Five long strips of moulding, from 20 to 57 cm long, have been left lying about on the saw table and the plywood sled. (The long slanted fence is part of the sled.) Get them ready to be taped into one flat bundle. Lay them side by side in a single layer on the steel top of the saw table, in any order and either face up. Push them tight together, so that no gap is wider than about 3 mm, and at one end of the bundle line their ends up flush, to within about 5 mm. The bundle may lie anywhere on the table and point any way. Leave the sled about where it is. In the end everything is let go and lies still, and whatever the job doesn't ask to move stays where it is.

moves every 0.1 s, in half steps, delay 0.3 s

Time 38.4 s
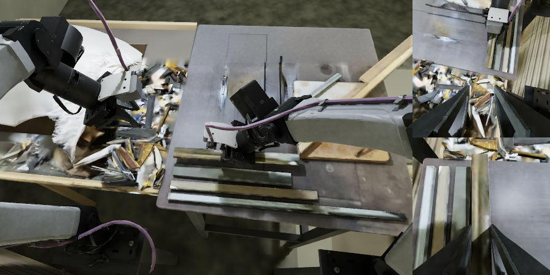C561 R499649317445583506510499599029 L451612326557582505509499400039

L501496498
L501496498
L501496498
L500496500
hold
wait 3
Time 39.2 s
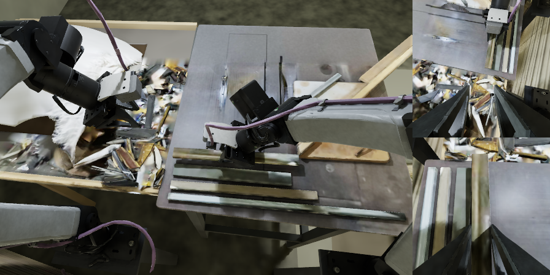C561 R499649317445583506510500599029 L451612326558582505509500400039

R502510501499502497490
R501518503
R501520503
R501520506
R501518506502502497490
R501516506
R503516507
R503516507
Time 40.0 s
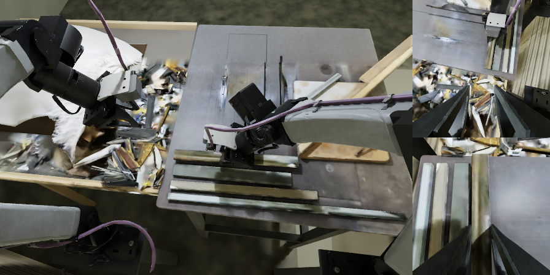C561 R499652317445584505511501599029 L451612326558582505509500400039

R504512505
R504510505
R504504505
R504504505
R504504505
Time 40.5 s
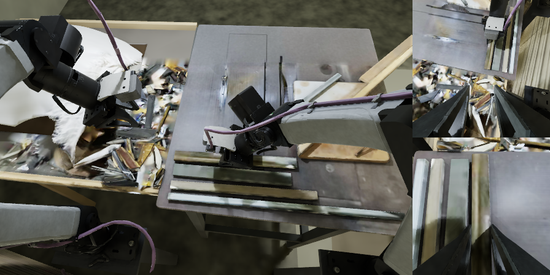C561 R499655317446584505511502599029 L451612326558582505509500400039

R505504503
R505504503
R505504503
R505504503
R505504503
R505504503
R505504503
R505502503
R502502504
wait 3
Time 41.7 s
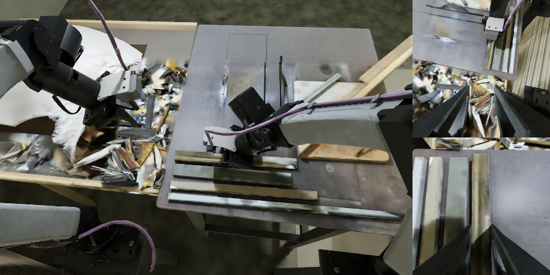C561 R499655317446584505511501599029 L451612326558582505509500400039

R501500503501502498514
R502500501501502498506
hold
hold
hold
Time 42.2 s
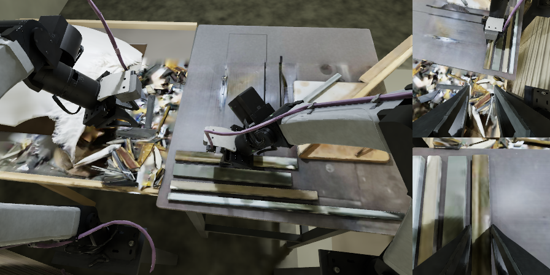C561 R499655317446584506512500599039 L451612326558582505509500400039

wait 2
R498476503505500503500
R492452509509500508500
R490436513514500511500
R489424514516500512500
R508420521514514508500
R529426530507528504500
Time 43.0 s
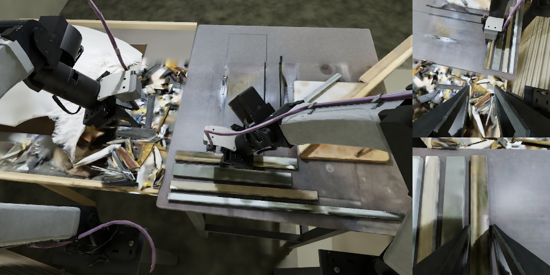C561 R499653318446584508513498599035 L451612326558582505509500400039

R545432533501538498500
R555440537498546496500
R556450535496548495500
R554454534496548495500
R555458537498548496500
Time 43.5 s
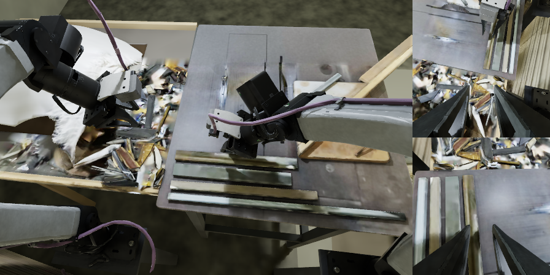C561 R504641324447582522530494595035 L451612326558582505509500400039

R553460540498550499500
R552462542498550499500
R551464543500550500500
R552462544500550500500
R551460546502550501500
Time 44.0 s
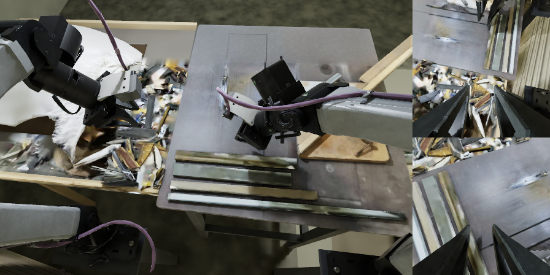C561 R514638329457585531554496584035 L451612326558582505509500400039

R550456548502550501500
R550456548502550501500
R550458548502550501500
R551462546500550500500
R553468543498550499500
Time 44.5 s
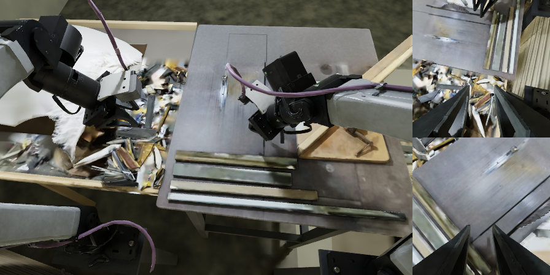C561 R525637336471587539579498561035 L451612326558582505509500400039

R553474543497550501500
R556482539496550500500
R557488538493550500500
R557488538491550499500
R556486539493550500500
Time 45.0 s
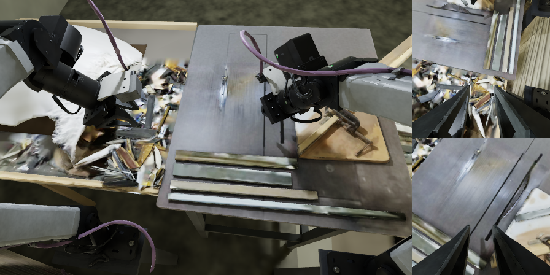C561 R533633343482588545593499538035 L451612326558582505509500400039

R557486538493550500500
R557488533493550500500
R557488533491552499500
R557488533491552499500
R559488534492552502500
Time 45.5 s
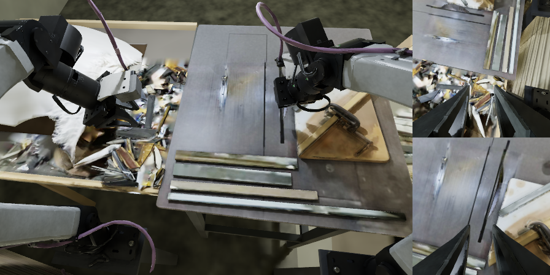C561 R543632350495590543600502508035 L451612326558582505509500400039

R562488529492552502500
R563490528492550502500
R560488528490550501500
R559490527490550501500
R559490527490550501500
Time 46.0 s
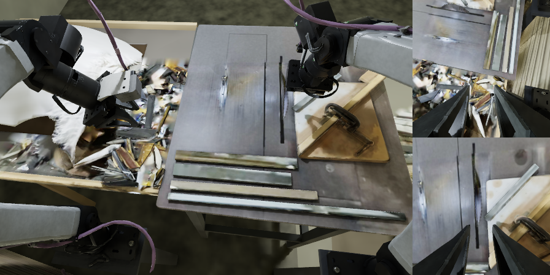C561 R554631359506592538596504473035 L451612326558582505509500400039

R559492523490552501500
R560492521489552503500
R561496519489552503500
R561500519490552501500
R555522513489548498500
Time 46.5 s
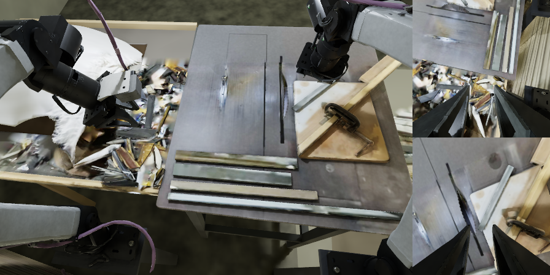C561 R563630366513594531585506448035 L451612326558582505509500400039

R545538507492542495500
R536546503493534493500
R528532501495524492500
R520524503498516492500
R514516504501510491500
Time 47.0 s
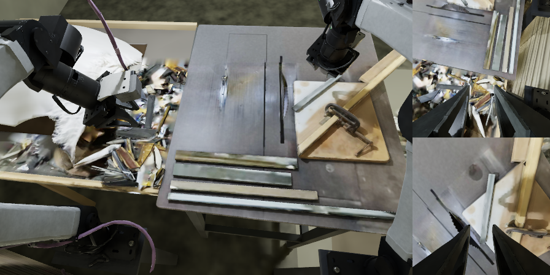C561 R572634371518596523567505426035 L451612326558582505509500400039

R511518505501506491500
R512526500498504492500
R511530497498504492500
R511530497495502492500
R510528499498502492500
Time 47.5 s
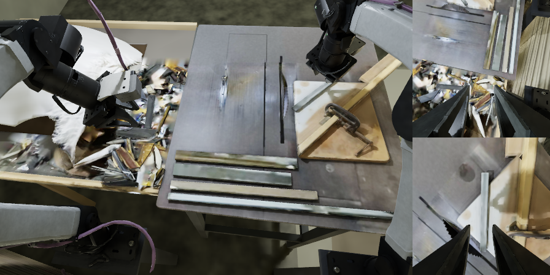C561 R573638371521595522562504422035 L451612326558582505509500400039

R511524502498502492500
R510518499498502492500
R509512501498502492500
R508510498497502493500
R509510496497500493500
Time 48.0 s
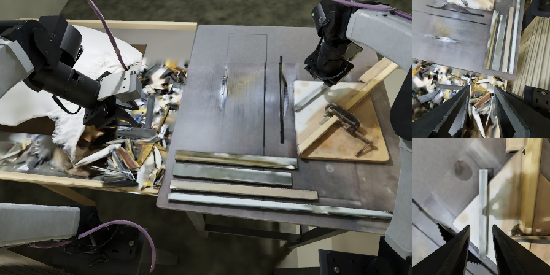C561 R574642371522595521561503421035 L451612326558582505509500400039

R508508495497500493500
R508508495497500493500
R508506495497500493500
R507506497497500493500
R507506497497500493500
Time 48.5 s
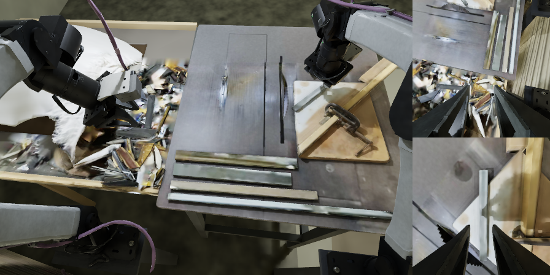C561 R574642371522595521561503421035 L451612326558582505509500400039

R507506497497500493500
R505506496
R505506496
R505508496
R503506495
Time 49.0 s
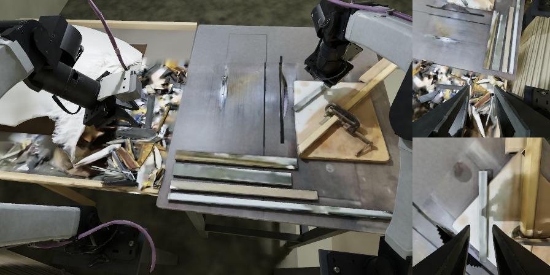C561 R574642371523595521561503420035 L451612326558582505509500400039

R503506495
R503508495
R503506495
R505524496496500495505
R507536497495500492505
R507542497495500492500
R507542497498500492500
R504534500500502493500
R503526502501502494500
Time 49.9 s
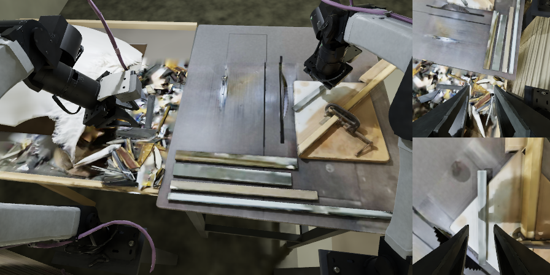C561 R575646371525595520560501420039 L451612326558582505509500400039

R501518506
R501518503
R500522500
R501522498497500493500
R498514499498498496500
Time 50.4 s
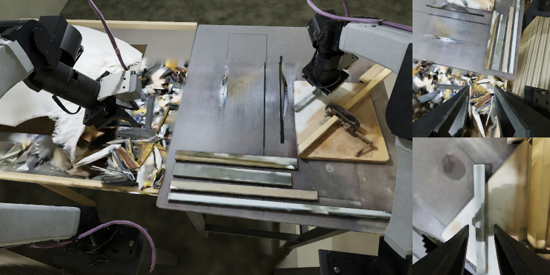C561 R575650371526594520560501420039 L451612326558582505509500400039

R496506500
R496500500
R496500500
R496500500
hold
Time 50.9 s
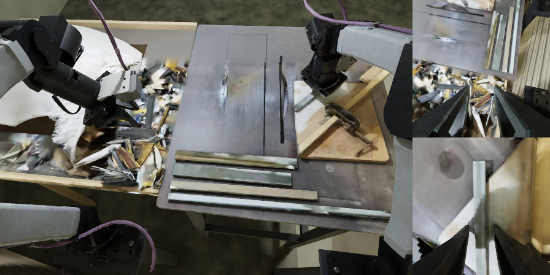C561 R575652371526594520560501420039 L451612326558582505509500400039

hold
R498500499499498497467
R498500499499498497467
R498500499499500497484
R498500499499500497491
R498500499499500497490
R500500500499500497490
R500476500
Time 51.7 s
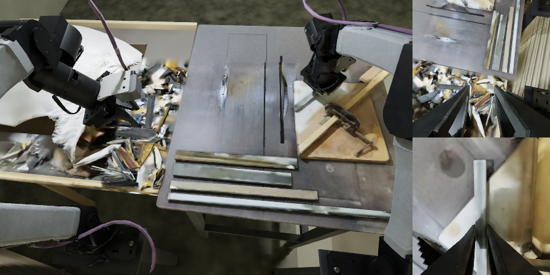C561 R575652371526594520560501420017 L451612326558582505509500400039

R502452501500498500490
R494414499500492500490
R486382496503486499490
R469386485502470501490
R452396475503458502490
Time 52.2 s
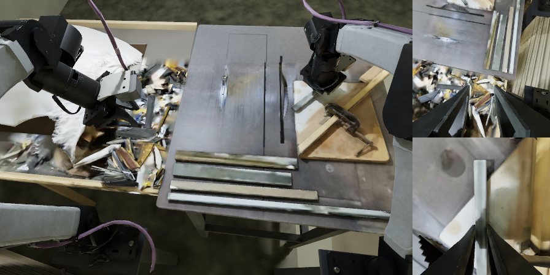C561 R575650371526595519560500420017 L451612326558582505509500400039

R439418469505448503490
R434444466502444504490
R435464469502442504490
R436470479506442506490
R436468481508442505490
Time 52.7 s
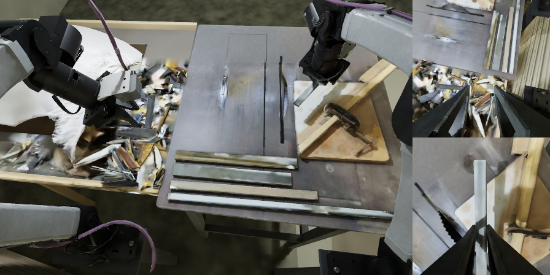C561 R567638365522595523575498434017 L451612326558582505509500400039

R433460486512442507490
R432456488514442508490
R430458487514442508490
R431460485512440507490
R430462484511440509490
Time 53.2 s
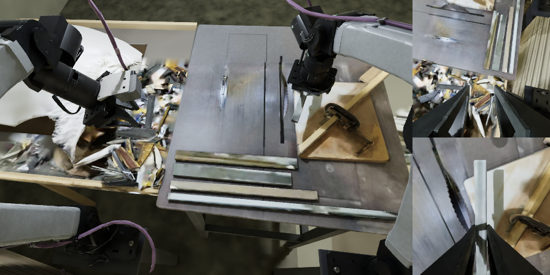C561 R556639358513596525593497462017 L451612326558582505509500400039

R430462484511440509490
R429462482511440509490
R430462480511440509490
R428462479511440509490
R428462479513440510490
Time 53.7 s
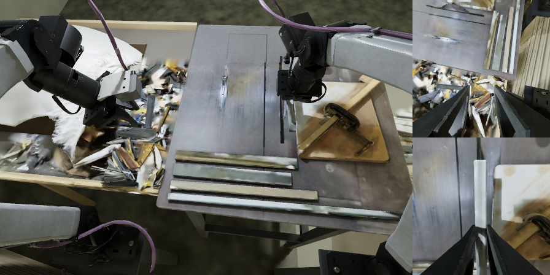C561 R545639353502596528600499495017 L451612326558582505509500400039

R428462479511440512490
R427462478511440512490
R427460478511440512490
R426462475511440512490
R427462473510440511490
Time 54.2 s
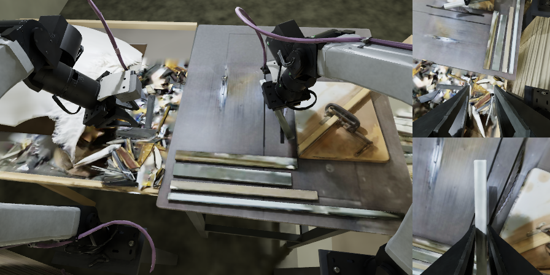C561 R534639347492596527596501528017 L451612326558582505509500400039

R427462473509440513490
R427460473509440513490
R427460473509440513490
R425460472508440514490
R425460472508440514490
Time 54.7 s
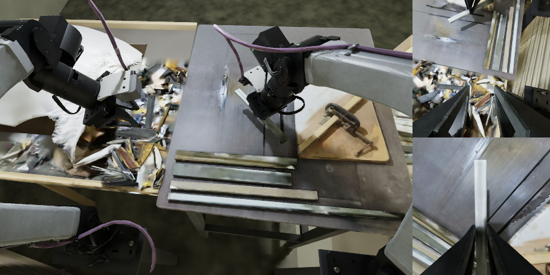C561 R523638341482596523582502558017 L451612326558582505509500400039

R423462473508440514490
R424466471506440513490
R425472470504440512490
R426480468501440513490
R430484465500440512490
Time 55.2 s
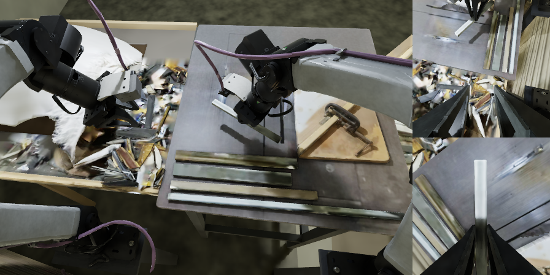C561 R510635335471594517555502583017 L451612326558582505509500400039

R428488464500440512490
R429492463501440510490
R437512468502450508490
R450528474500462507490
R462536481501472506490
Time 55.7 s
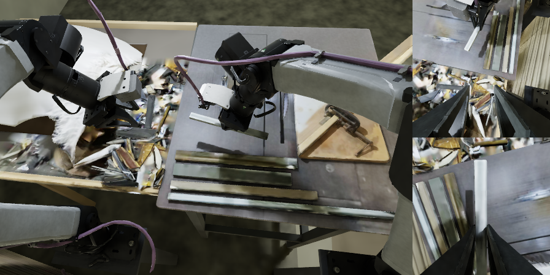C561 R500636331467594508529502596017 L451612326558582505509500400039

R467530489500478507490
R475526491500484507490
R481522493500490507490
R485520493499492506490
R487518494499494506490
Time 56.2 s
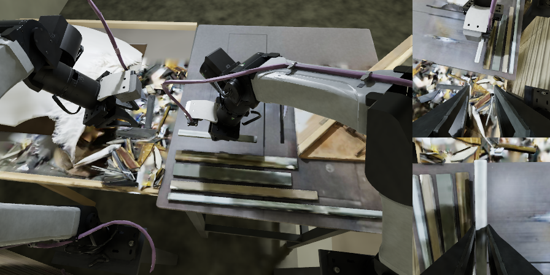C561 R495643328467594504514501599017 L451612326558582505509500400039

R486516496500494504490
R487516494500494504490
R487516494500496504490
R489516495
R490510496
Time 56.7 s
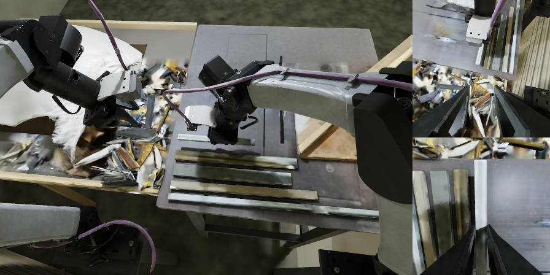C561 R494647328467594504513501599017 L451612326558582505509500400039

R492504497
R490500496
R492498495
R493498496
R493498496
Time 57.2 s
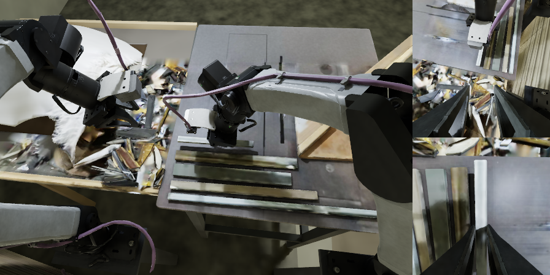C561 R494649328467594504512500599017 L451612326558582505509500400039

R492500495
R492498495
R492498495
R492498495
R492498495
R493498496
R493500496
R493508496
R493516496499498502490
R494520494
R494522494
R496518495
R496516500
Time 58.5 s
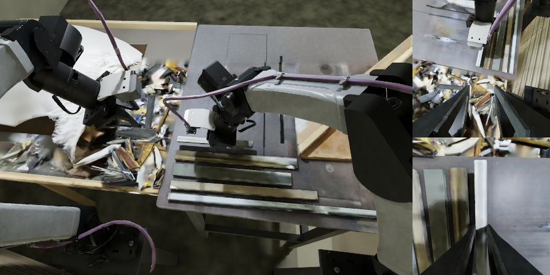C561 R493651327467594504512500599017 L451612326558582505509500400039

R497514501
R497516501502500501490
R498512499
R498506499
hold
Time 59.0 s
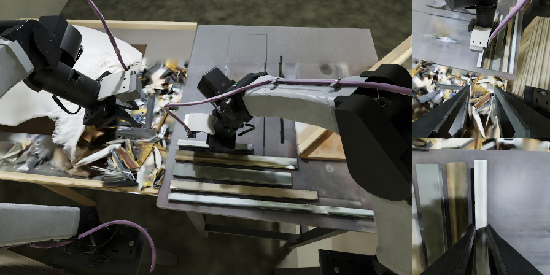C561 R493654327467594504512500599018 L451612326558582505509500400039

hold
hold
hold
R498502499499500502514
R498500499499500502505
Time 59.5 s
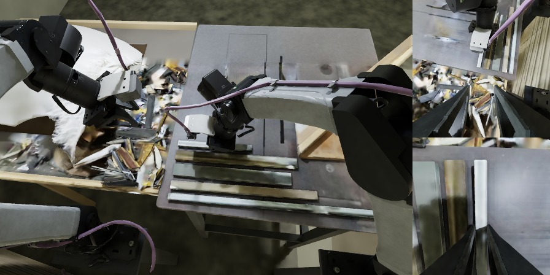C561 R493655327467594505512499599018 L451612326558582505509500400039

hold
R499500497498500499495
hold
hold
hold
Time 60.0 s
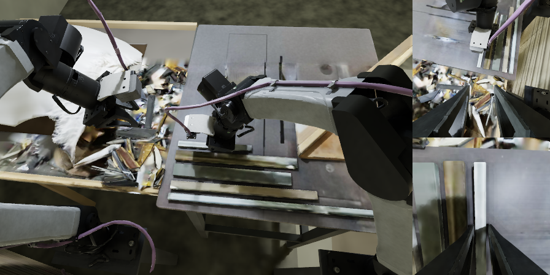C561 R493655327467594505512499599023 L451612326558582505509500400039

R498476503502500504500
R493450507506500509500
R491434511510500511500
R490418513513500513500
R502424520515500510500
R517440525513502506500
R541462533512504496500
R560478535509504489500
R573486538510504485500
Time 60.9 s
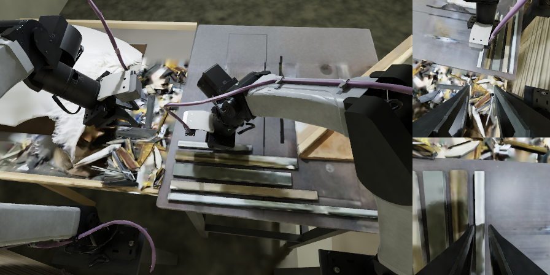C561 R492649328464593508512496599022 L451612326558582505509500400039

R570488535510502485500
R559488527510500487500
R547496515509500489500
R535500508508498491500
R529498506507498493500
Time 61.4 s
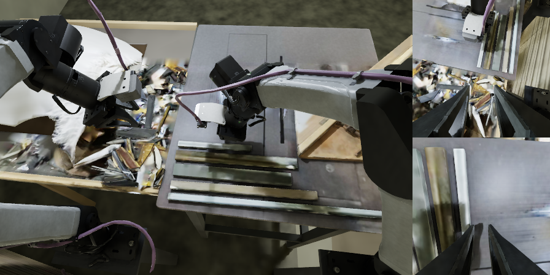C561 R503650334472595512515492598022 L451612326558582505509500400039

R521492511508498498500
R514488511509498501500
R511492509509500501500
R507492507509498501500
R503492507508498503500
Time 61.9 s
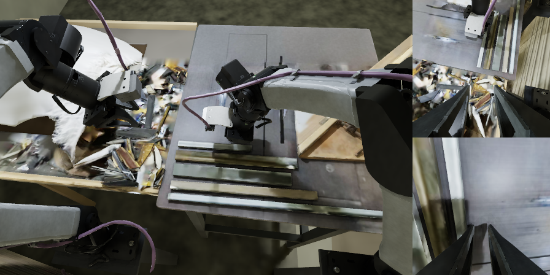C561 R508654334477597512515491599022 L451612326558582505509500400039

R503492507508500503500
R503490507508500503500
R504490505506500501500
R506490506
R506492506
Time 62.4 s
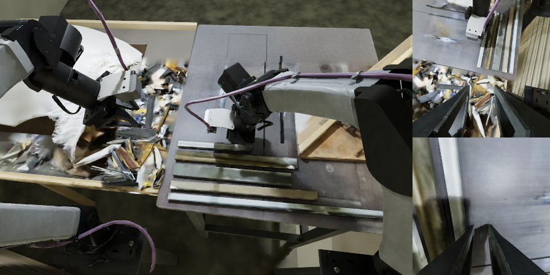C561 R508655334477596513515490598022 L451612326558582505509500400039

R504490505
R504490505
R506492506
R504490505
R506492506
R506490506
R504490505
R506490506
R506490506
R503488495503498499500
R503486488501498498500
R502486478498498496500
R501488468494496494500
R500488462493496496500
R503488457490498494500
R504488455490500494500
R506488452488500493500
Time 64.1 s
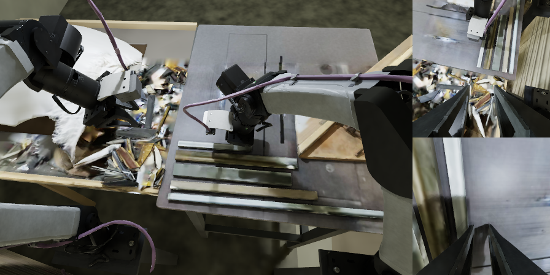C561 R507655332478597513513490599022 L451612326558582505509500400039

R507488462490500494500
R507488462490500494500
R508488465492500495500
R507488462492498495500
R507488466490498496500
